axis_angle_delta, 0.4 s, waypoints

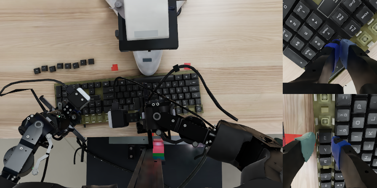R 145 24 50, 1 22 -98, 100 9 3, 21. L 154 211 40, 20 -19 -96, -71 -70 -1, 0. Camera 147 -7 853, 7 4 -100, -1 -100 -4

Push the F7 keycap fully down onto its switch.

right position: 0.3 -0.1 0.2; rotation: 0.07 -0.68 -0.73 0.7; gripper: 2.0
